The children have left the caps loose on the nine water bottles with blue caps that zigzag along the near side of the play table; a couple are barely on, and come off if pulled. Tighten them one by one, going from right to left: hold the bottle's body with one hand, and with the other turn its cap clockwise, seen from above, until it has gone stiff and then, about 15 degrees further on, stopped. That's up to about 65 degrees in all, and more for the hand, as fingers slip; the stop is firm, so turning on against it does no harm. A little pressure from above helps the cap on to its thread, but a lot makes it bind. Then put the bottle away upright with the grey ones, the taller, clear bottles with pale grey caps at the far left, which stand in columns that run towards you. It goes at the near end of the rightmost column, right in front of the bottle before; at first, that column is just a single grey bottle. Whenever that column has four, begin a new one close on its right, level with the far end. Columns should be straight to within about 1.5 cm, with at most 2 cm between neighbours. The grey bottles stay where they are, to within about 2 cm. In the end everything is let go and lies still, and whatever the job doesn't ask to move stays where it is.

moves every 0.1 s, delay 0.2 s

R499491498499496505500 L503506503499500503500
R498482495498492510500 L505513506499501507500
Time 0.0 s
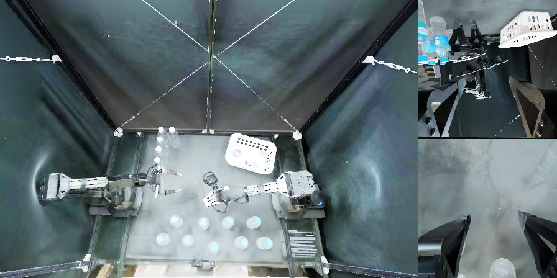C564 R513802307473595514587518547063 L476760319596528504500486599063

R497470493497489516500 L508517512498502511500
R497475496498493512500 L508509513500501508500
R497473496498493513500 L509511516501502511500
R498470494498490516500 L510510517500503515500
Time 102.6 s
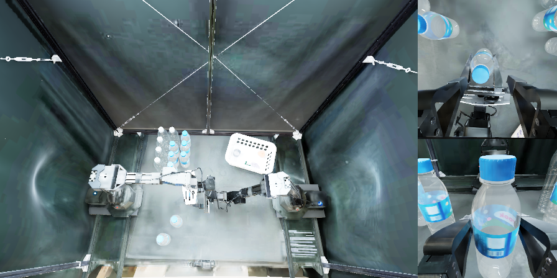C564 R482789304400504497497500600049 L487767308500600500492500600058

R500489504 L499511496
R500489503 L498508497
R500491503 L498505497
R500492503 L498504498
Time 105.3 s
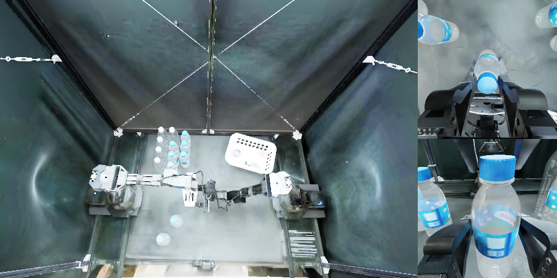C564 R481787305400501499499500600049 L487771306499600500513500599029

L501500501500550499490
L501501500500550500490
L501500500500551499490
L500500500500552499490
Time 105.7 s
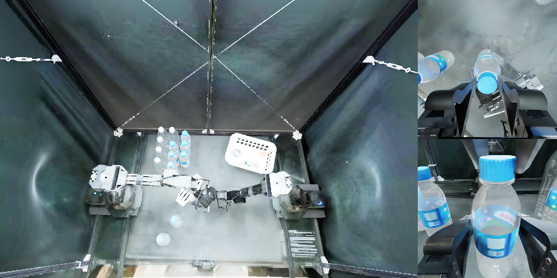C564 R482787305400501499499500600049 L488771306499600500571501571029

L501500500500532499490
L500500500500514500490
R499499499500499500515 L499500500500505500490
R499499500500499500515 L499500500500503500490
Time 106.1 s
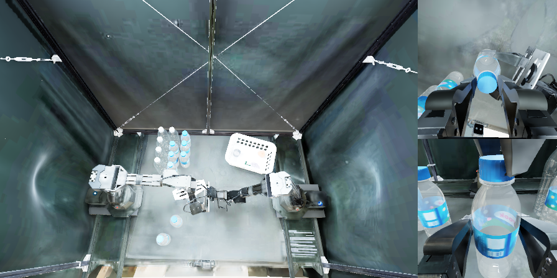C564 R482787306400501499499500600049 L488771306500600500593500536028

R499500499500499500512
R500506500
R501506501
R501506501
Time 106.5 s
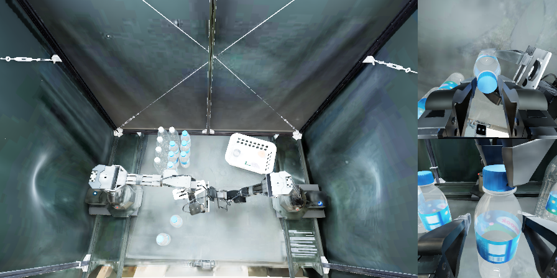C564 R481785305400499498498499600062 L488772306499600500594501533028

R501506501
R501506501
R501505501
R501505501
R500504501
R500503501
R500502501
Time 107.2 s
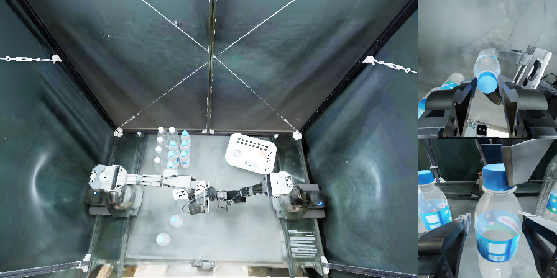C564 R481786305400500498498500600062 L488772306499600500594501533028

hold
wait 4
R504501501500502500500 L495499500500499500490
R508501503 L491499502500497500490
R515502502500503500500 L484500504500495500490
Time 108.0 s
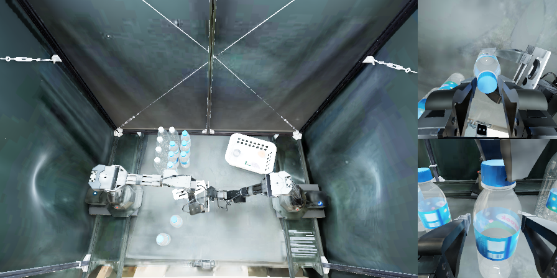C564 R481786306400501499499500600062 L488771306499600500594501533028

R519501503500504500500 L480500506500492499490
R518498496 L478500513500490499490
R515497489 L478501520500488499490
R509496479501497501500 L482501529500486500490
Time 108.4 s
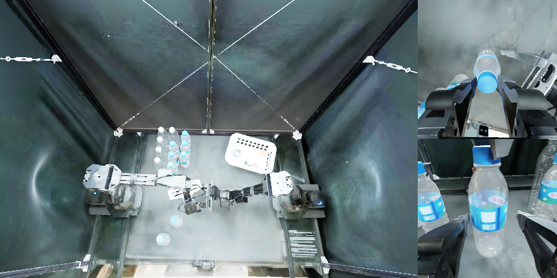C564 R486789308400502504504501600062 L481771308500600500592500539028

R504497473501495501500 L486502534500485500490
R498498466501493501500 L491502539500484500490
R494500462501491501500 L494502540500484499490
R489501461501491501500 L498502541500484499490
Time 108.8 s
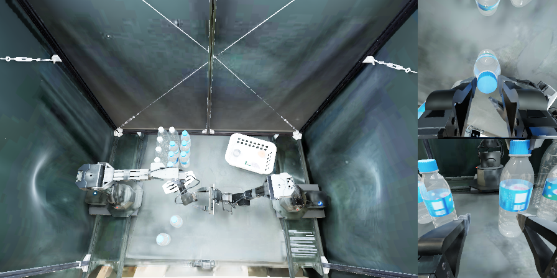C564 R488789301400502500500501600062 L475771318500600500585500553028

R487503462501491501500 L500502541500485499490
R488503467501492501500 L502502539500486500490
R490502471500493500500 L504502536500488500490
R493500481500495500500 L505502525500492500490
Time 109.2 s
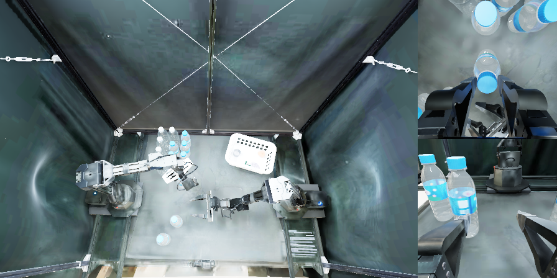C564 R485790290400501490490500600062 L473771332502600500575499566028

R494499484500496501500 L505502521500493500490
R494500485500496501500 L506502520500494500490
R495499486500497501500 L506502516500495500490
R496499486 L505503514500496500490
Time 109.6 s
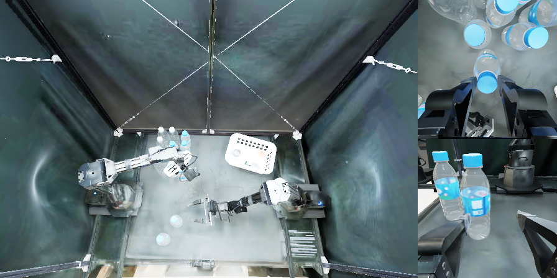C564 R483791285401501486486500599062 L473771339502600500569498572028

R496499487500497500500 L504505514500496500490
R497498489 L504505511500497500490
R497498490 L504506510
R496499489500498501500 L504508509500498500490
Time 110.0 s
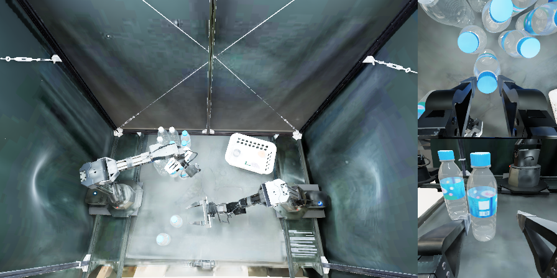C564 R482791283401502484484500599062 L473771343502600500566498575028

R497498490 L504507507
R497498490500497501500 L503508507
R496498489500497501500 L502511505
R497498491 L501513504
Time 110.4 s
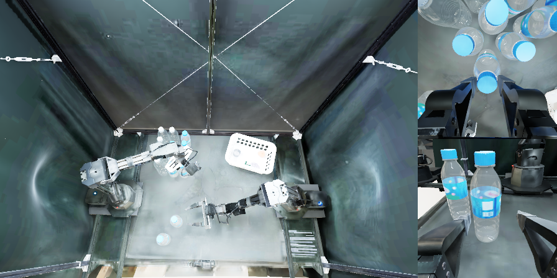C564 R481792281402502482482500598062 L474772344503600501566497575028

R498498492 L500514504
R500498493 L500512503
R499497494 L500509503
R500497494 L501508503
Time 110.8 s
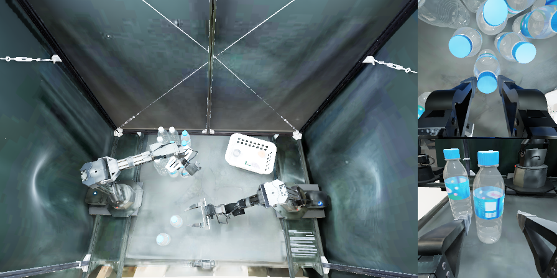C564 R480792280402502481481500598062 L474774345504600501566497575028

R500497494 L501507503
R499498495 L501505502
R499498498 L500502501
hold
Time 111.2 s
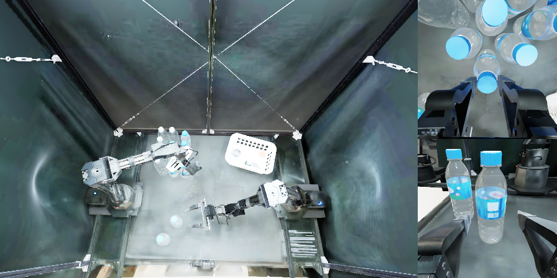C564 R480792279402501480480500598062 L474776345502600501565498576028

hold
hold
R493500499 L501500500500499500520
R485499497 L500501500500499500520
R475500495 L500500500500500500513
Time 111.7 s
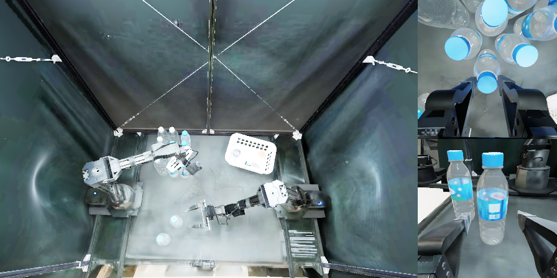C564 R479791278402501480480500598062 L474776346502600501565498576034

R469500495
R469500495 L500497500
R472499495 L500493500
R479500496 L501490500
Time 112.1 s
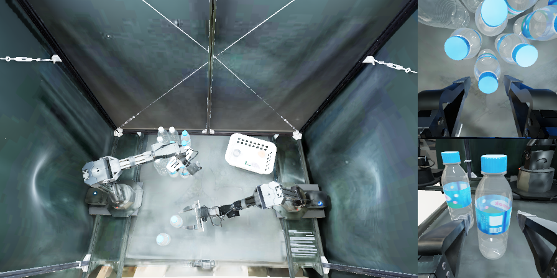C564 R470791277402501480480500598062 L474776346502600501565498576047

R484499497 L502488500500499500500
R490498497 L502487500
R494497498 L502487499500498500500
R497497500 L503487499
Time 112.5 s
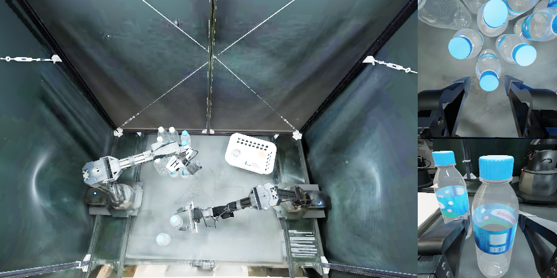C564 R464792276402501480480500598062 L474773345501600500565499576047

R499497499 L504488497500498499500
R500497500500500500466 L505488496500497499512
R500497500499500501466 L505489495501497499512
R501498500500500500478 L506489493501497499506
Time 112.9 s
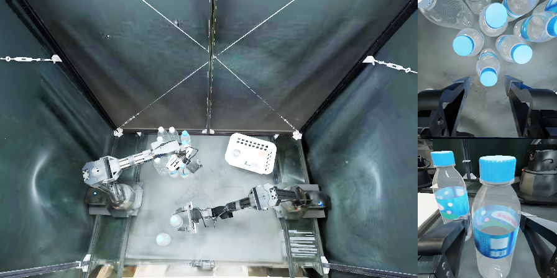C564 R463792275402501480480500598051 L474770345501600500561500579052

R501497499500500500480 L506489493500497500500
R500491500500500500480 L506490493500496500500
R500485500500500500480 L506491493500496500500
R502483504500501501490 L507494492500495500500
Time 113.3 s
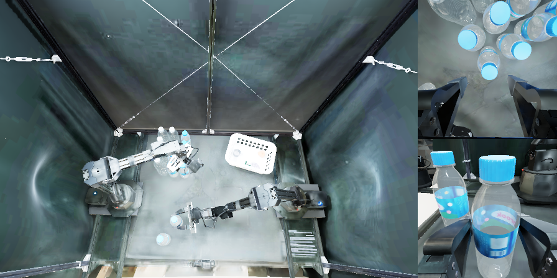C564 R463792275402502480480500598049 L475767344501600500557499582058

R504480509 L508494490500495499500
R507480518500503502490 L509495490500494499500
R508479525500504503490 L509495490500494499500
R510480536499507503490 L508497490500494500500
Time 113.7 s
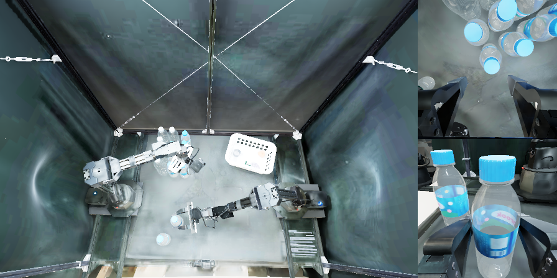C564 R465792276402504480480500598049 L476765342501600500550499587058

R512480542500508504490 L508498490500494500500
R513481546500508504490 L508498489500494500500
R514482545500508504490 L509498490500494500500
R515483545501509504490 L508498490500494500500
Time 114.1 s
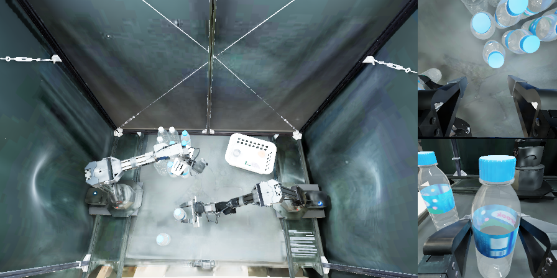C564 R468791287401505487487501599049 L478765339500600500542500591058

R515483544501509504490 L508498490500494499500
R515484543501509503490 L508498489500494499500
R516484544501509503490 L509498489500494499500
R516485544501508503490 L509498489500494499500
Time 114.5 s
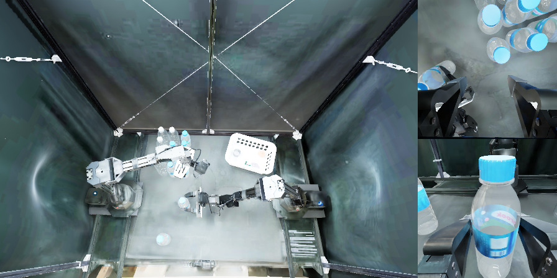C564 R473790301400504497497501600049 L480765336500600500533500594058

R515485542501508503490 L509498490500494500500
R513486536501506503490 L508499490500494500500
R511486530501505503490 L508498490500494500500
R509487523501504503490 L508500490500494500500
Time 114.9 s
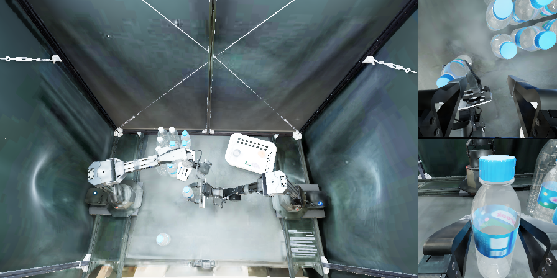C564 R477790315400504506506500600049 L482765333500600500524500597058

R508487520501504503490 L508500489501494499500
R507487516501503503490 L508501489501495499500
R506487514500502503490 L508501491501495499500
R505488513501502503490 L508502491500495499500
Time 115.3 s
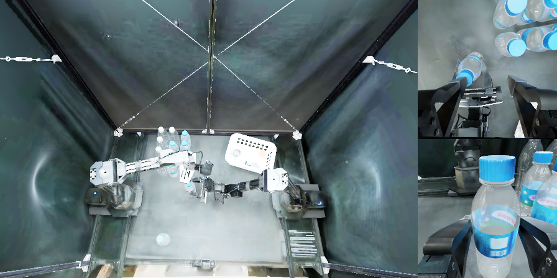C564 R479790321401504510510500600049 L484766330499600500516500599058

R505488513501502503490 L508503492500495499500
R506488512501502503490 L507504493501496499500
R505487513501502503490 L507505493501497499500
R504488510500502503490 L504503495
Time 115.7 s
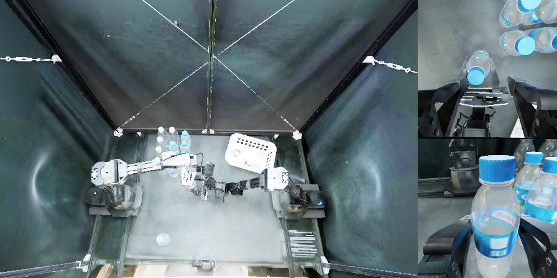C564 R480790323401504511511500599049 L485767328499600500508500600058

R503487507500501503490 L503504496500499500500
R503487504 L502507497
R503488504 L502509497
R503488505 L501510497
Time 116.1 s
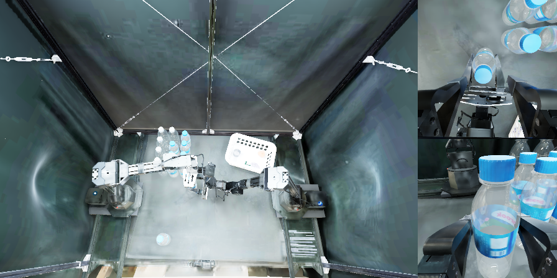C564 R481789325401503512512500599049 L487768327500600500506500600058

R502488505 L500507497
R502492504 L499504497
R501494503 L500503496
R500498500 L499502497
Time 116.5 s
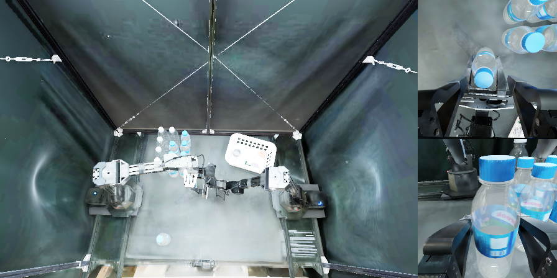C564 R481787326401501512512500599049 L487770327500600500506500600058

L499503497
L500502498
hold
hold
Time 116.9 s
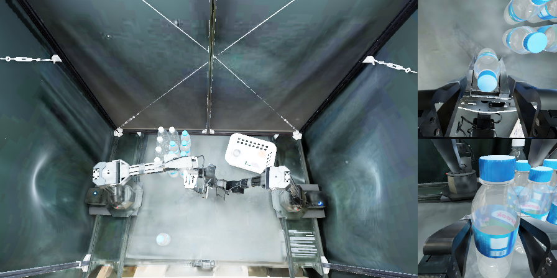C564 R481786326401501512512500599049 L487770326500600500506500600058

hold
hold
L500501500500499500490
L500500500500499500490
L499500500500500500462
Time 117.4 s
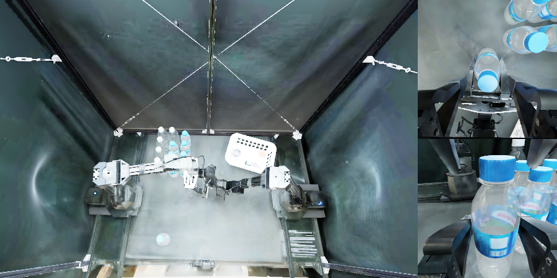C564 R481786326401501512512500599049 L487771326500600500506500600054

L500499500500500500467
L500499500500500500481
L500500500500500500488
L500500501500500500488
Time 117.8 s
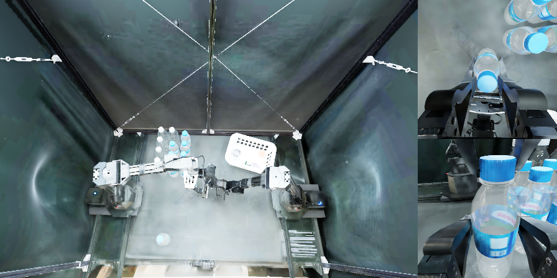C564 R481786326401501512512500599049 L487771326500600500506500600028

L501501501500500500488
L501501501500519500490
L501501501500538500490
L501501501500548500490
L500501502500550500490
L501501502500550500490
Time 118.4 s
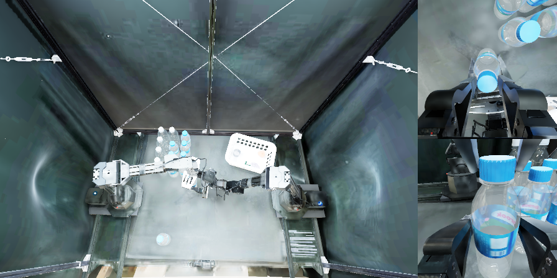C564 R481787326401501512512500599049 L487771326500600500543500590028

L500500502500550500490
L500500501500550500490
L500500501500551500490
L500500501500532500490
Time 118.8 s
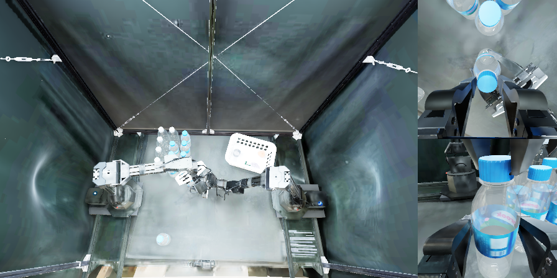C564 R482787326401501513513500599049 L488771326499600500589501546028

R499499498 L499499502500514500490
R499498497501499500515 L499500501500504500490
R499499497501500500515
R499499497500500500512
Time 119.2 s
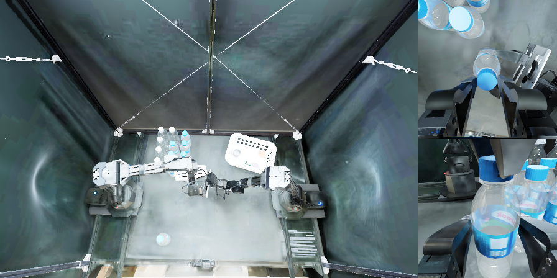C564 R482787327401501513513500599051 L489771326499600500598501520028

R500503500 L499498501
R501504502
R501503503 L500498501
R501503503
